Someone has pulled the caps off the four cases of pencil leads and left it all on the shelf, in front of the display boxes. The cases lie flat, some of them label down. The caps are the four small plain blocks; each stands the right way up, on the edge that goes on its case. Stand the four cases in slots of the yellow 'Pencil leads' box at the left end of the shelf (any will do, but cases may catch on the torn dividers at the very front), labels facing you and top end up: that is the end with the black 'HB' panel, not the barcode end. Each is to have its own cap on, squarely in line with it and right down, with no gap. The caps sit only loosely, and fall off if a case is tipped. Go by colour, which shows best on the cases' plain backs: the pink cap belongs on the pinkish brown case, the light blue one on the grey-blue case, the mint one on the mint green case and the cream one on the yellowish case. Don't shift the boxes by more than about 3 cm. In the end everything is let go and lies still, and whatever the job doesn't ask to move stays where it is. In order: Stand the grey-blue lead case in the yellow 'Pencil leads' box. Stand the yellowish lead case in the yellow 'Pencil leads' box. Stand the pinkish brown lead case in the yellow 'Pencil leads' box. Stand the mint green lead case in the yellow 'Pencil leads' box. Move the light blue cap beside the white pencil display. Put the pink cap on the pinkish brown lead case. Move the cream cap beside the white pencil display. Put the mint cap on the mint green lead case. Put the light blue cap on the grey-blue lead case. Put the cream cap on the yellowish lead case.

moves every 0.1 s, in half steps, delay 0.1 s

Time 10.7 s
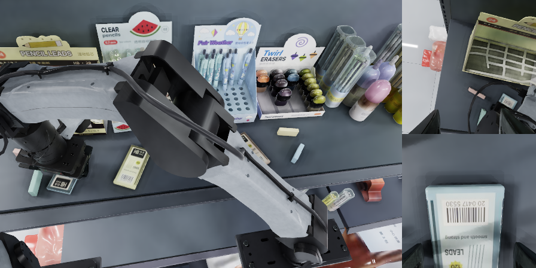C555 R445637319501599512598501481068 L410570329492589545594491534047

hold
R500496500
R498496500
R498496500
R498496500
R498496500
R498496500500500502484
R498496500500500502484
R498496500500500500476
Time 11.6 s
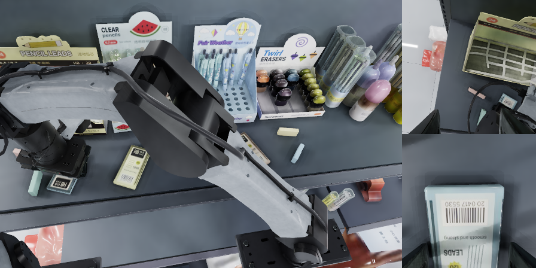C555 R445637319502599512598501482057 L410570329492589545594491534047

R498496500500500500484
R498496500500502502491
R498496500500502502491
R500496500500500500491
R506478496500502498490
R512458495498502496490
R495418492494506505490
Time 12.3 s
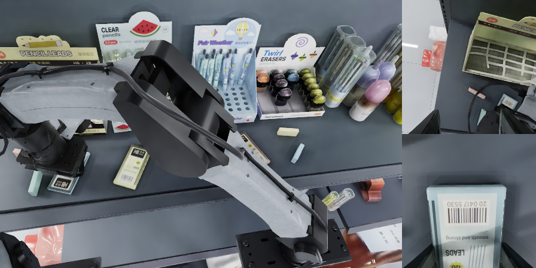C555 R446636319502599512598500482047 L410570329492589545594491534047

R475384488491512517490
R502382496477530534490
R546398506464546543490
R589422519452558546490 L526508504499502488500
R578430532449564556490 L552516508502502476500
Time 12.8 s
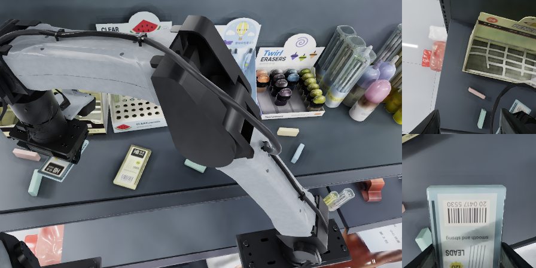C555 R450620320492600503594509468047 L410570329492589545594491534047

R558442533447564560490 L594534510499504458500
R548452524443558560490 L628546510499508444500
R548456524441554557490 L650546506497510438500
R554452528439552555490 L658544503497510434500
R552452530444548550490 L660544503495510433500
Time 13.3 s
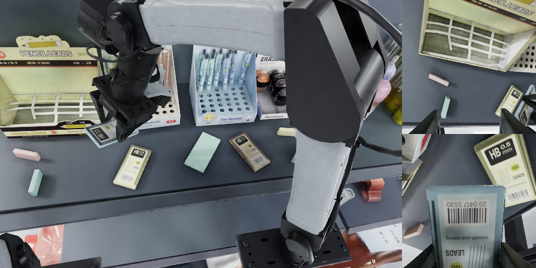C555 R472612331462591483567514427047 L427580330517590539590469532047

R548454530448542544490 L656544505495510435500
R536462521455532534490 L644542506495510441500
R531468515462524529490 L632536507494510447500
R520474504470516524490 L608526507498510456500
R516482495474512518490 L592520507499508464500
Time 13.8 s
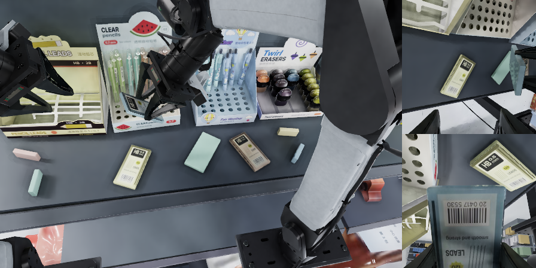C555 R485608341441577477541505409047 L454594329550582527577444530047

R505484484481506513490 L566512505500506472500
R497486482485502511490 L552508504502506480500
R493486481489500509490 L532498505501504486500
R493486483489500509490 L524494504501502488500
R495488484491500509490 L518492501501502490500
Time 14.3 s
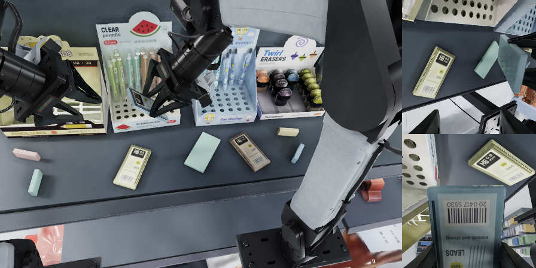C555 R487608342437574475538501407047 L463598330559577524571436529047

R495488484491500509490 L516492499501502492500
R495490488491500507490 L514494497501504492500
R496488494496502506490 L514494495501504492500
R498492498 L512496495498502494500
R500494500 L508498497
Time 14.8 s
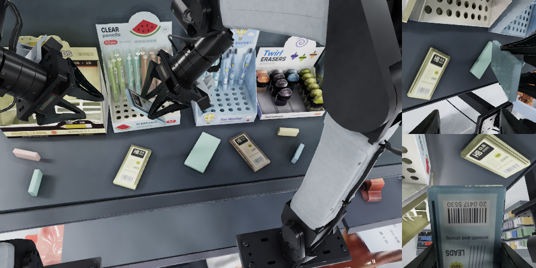C555 R486607340435571472537498407047 L464597330562575524569434528047

L504498498
hold
R500504502
R500504502
R500504502
R500504502
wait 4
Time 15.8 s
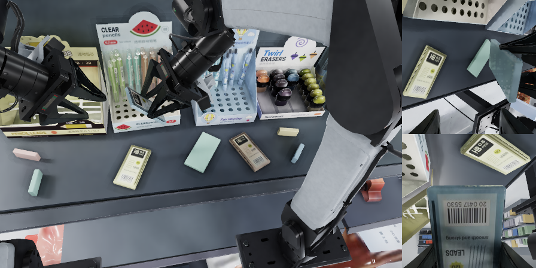C555 R486606340434570473537498407047 L465597330563574524569433528047

L509496507496494506500
L521492516489486511500
L542478527493492513500
L551464540501496514500
L547474544507496513500
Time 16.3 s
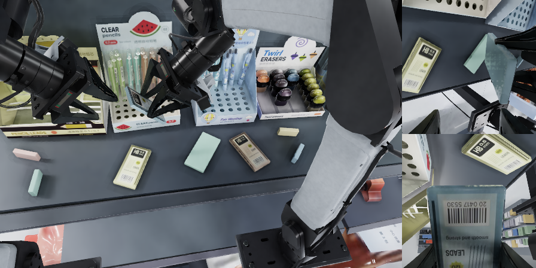C555 R486606340434570473537499407047 L471596330561577519570436532047

L541490539509496511500
L527512532507494509500
L520522532507494507500
L514524529508496505494
L510528521506498504494
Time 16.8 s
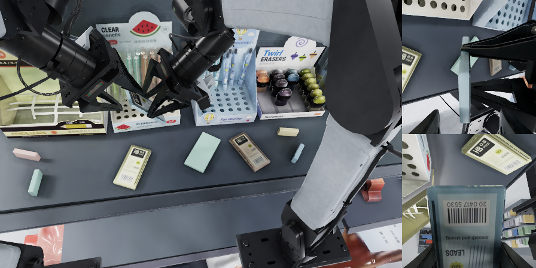C555 R486606340434570473537499407047 L480596334559579519573438530045

L505520518506498504500
L501512516506498504500
L497506514508498505500
L495506512506498504500
L495506510506498504500
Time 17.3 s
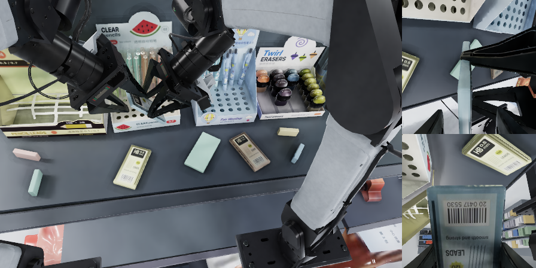C555 R486606340434570473537499407047 L482598335559579519573438530041

L495504510506498504500
L495504508506498504500
L498500506
hold
hold
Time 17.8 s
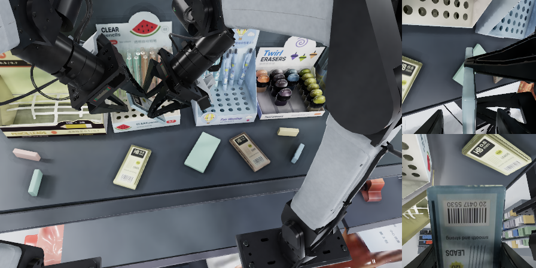C555 R486606340434570473537499407047 L481599336557579521574439530041

hold
hold
hold
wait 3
L500498498500500500477
L500498500500500500477
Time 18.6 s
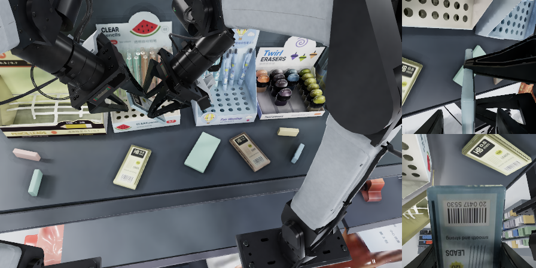C555 R486606340434570473537499407047 L481599336557580522574439529036

L500500500498500500470
L500500500498500500481
L502498500500500498492
L502498500500500498492
L502500500500500498492
R500500500500498500522
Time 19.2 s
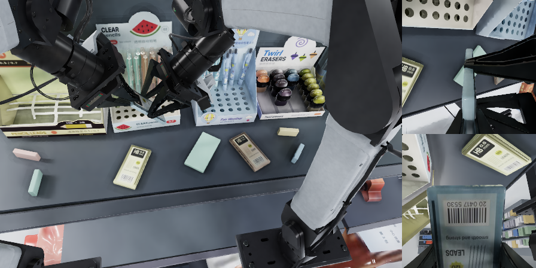C555 R486606340434570473537499407047 L481599336556580522574440529009

R500500500500500500522
R500498500500500500515
hold
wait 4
R523492514511496493500 L479494492504506502492
R548488526519492484500 L459488485505510506492
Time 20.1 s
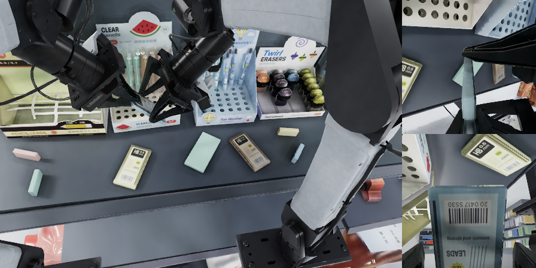C555 R486606340435571473537498407068 L481599336557579522574439529009

R537498515538476473500 L419490479520544532492
R518512497553460466500 L389492477532576557492
R494530471562442459500 L381490484534600571492
R481534460564432455500 L380498490530610579492
R477532464564428457500 L383508489518616580492
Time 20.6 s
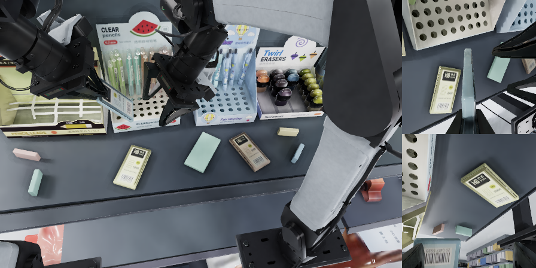C555 R488610338454586479556510418068 L466595336545587522589455495009

R478532470560428457500 L379508486510620581492
R474532476550432458500 L377502486502622578492
R474538476542436457500 L375498488494624576492
R480536480531446460500 L377498488484622571492
R485528483525454466500 L379498488476620568492
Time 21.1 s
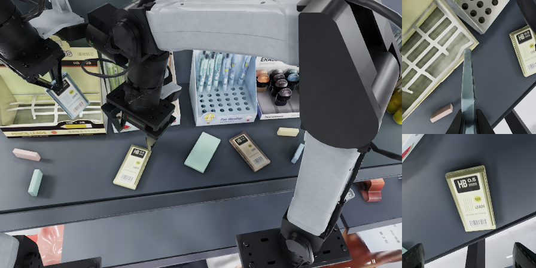C555 R480617327483598491589511455068 L446595338514598512574498433009

R491516491518468475500 L387496489471610560492
R494508498513476483500 L394496491470600554492
R500502502509486489500 L409502503473576542492
R502500506509492493500 L423510514475556532492
R502498506506494495500 L438524523480536520492
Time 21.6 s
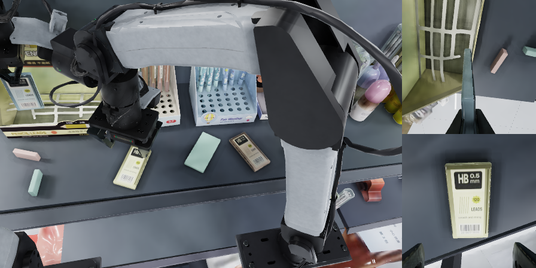C555 R477620324496600496596502472068 L428595340486599503524507403009

R502498504506494496500 L447532532487520515492
R500498504504496496500 L456536523493512511492
R500498504504496496500 L465532515497506510492
R498498504 L470530504497504508492
L475532492496500506492
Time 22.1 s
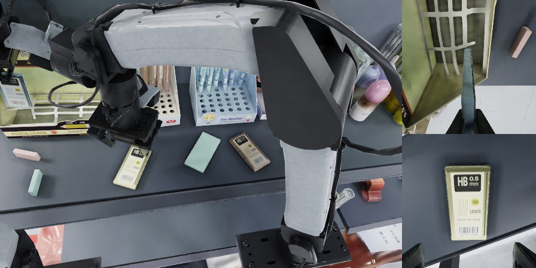C555 R477620324498600498596501473068 L422600345481598502513505401009

L479522490496500506492
L483512491496500506492
L487500493496502506492
L487498491496500506492
L489498487494500505492
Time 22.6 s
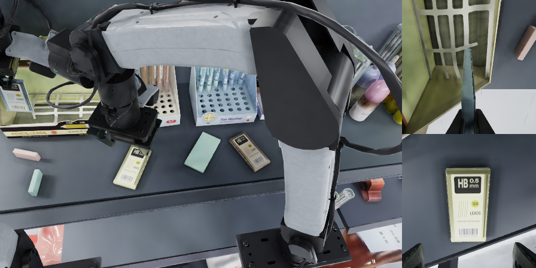C555 R477620324499600498597501474068 L420604345481598503512505401009

L489498487494500505492
L491498487494500504492
L493500487494500502492
L497500490
L498500494
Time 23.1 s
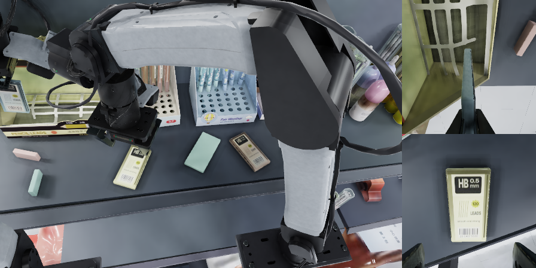C555 R477620324499600498597501474068 L419604344479598502512504401009

hold
hold
hold
hold
L500500504
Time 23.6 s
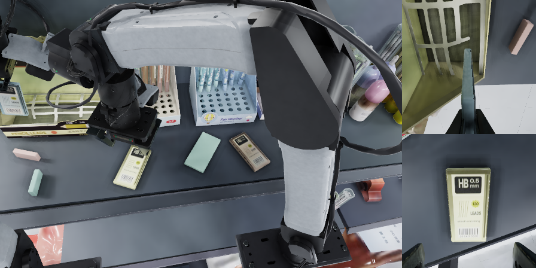C555 R477620324499600498597501474068 L419604343479598500512503401009

L500498504
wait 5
R496516500502502502500 L496506500
R492532501502502504500 L492510497
R492556497 L490514497
R498574494 L490516497498502500492
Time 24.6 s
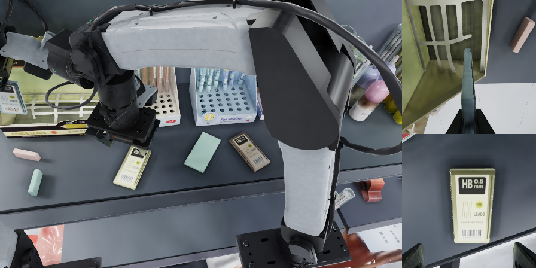C555 R477621325498600499597502474068 L418604343479598500513503401009

R500574494 L496518498
R498566498 L498520498496502500492
R496552502500504504500 L500524500
R496544502 L500526500494500500492
R498536500 L500530500492500497492
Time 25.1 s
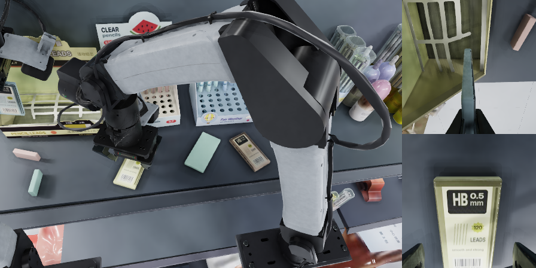C555 R477633324499600499597501475068 L417604343479598500512502401009

R502530498 L500532498492500497492
R504520496 L506524500494500498492
R504516496 L510516501
R504512496 L514512501
R506512495 L518512501498502500492
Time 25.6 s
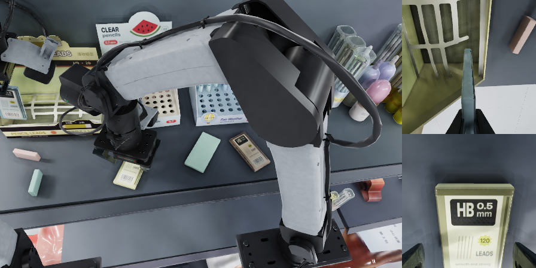C555 R476636324497600499597502475068 L417607343480598497512499401009

R508512495 L514512501
R508512495 L512512499
R506510495 L510512499
R502506498 L508512499
L508512499
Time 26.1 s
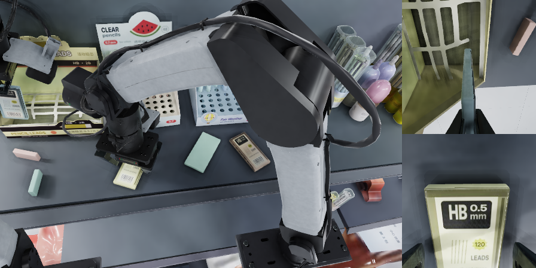C555 R477637323498600499597502474068 L418607344480598497512499401009

L508512499
L508512499
L506510498
L504506500
L502504500
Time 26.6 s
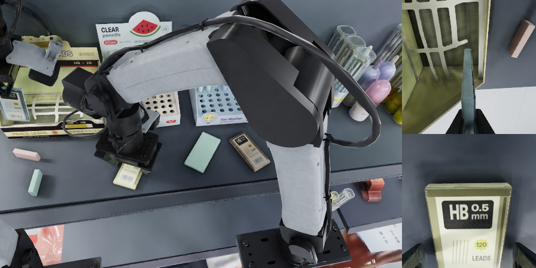C555 R477637323497600498596502473068 L418608343479598496512498401009

hold
hold
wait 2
L508498503
L512500505502498500492
L508502505
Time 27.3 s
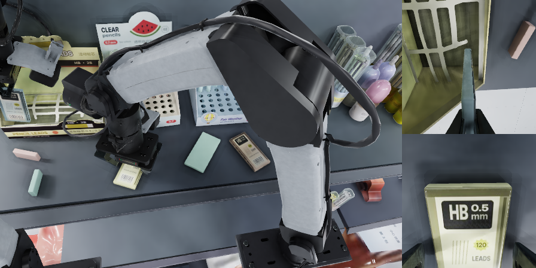C555 R477637323497600498596502473068 L419609343479598496512498401009

L500506504
L498510502500498498492
L500514502500500496492
L498516502501502488492
L492518501501504482492
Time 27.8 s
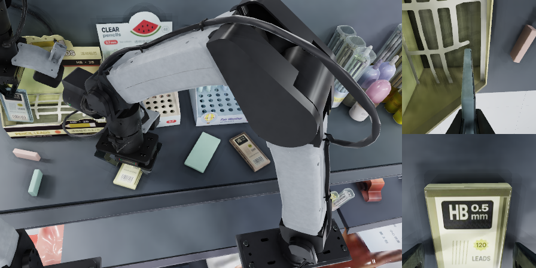C555 R477637323497600498596502473068 L420610344479598496512499401009

L486518503504504476492
L482518503504502474492
L480516504504502476492
L475516506504500480492
L481514507505502486492
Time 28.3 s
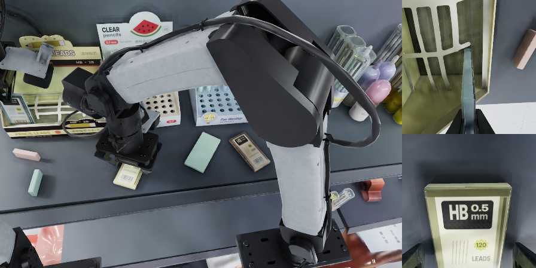C555 R477637323497600498596502473068 L416614344492600496514498401009

L485510507505502490492
L492504505504502494492
L494506502
L494504500
L494504498
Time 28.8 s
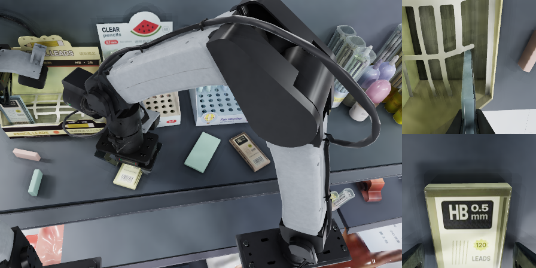C555 R477637323497600498596502473068 L415616344497600498514498401009

L494502498
L494502498
L494500498
L494500498
L496500498
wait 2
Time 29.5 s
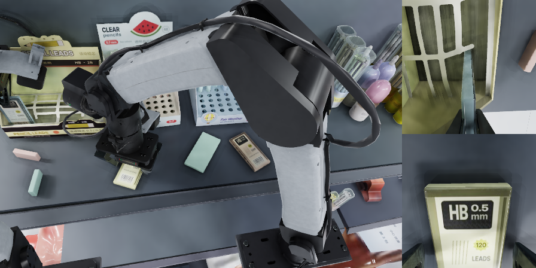C555 R477637323497600498596502473068 L414616344498600498514499401009

hold
R500498500500500498485 L498500500500500502514
R500500500500500498485
R500498500500500498476
R498496504502500500484 L498500500498500502492
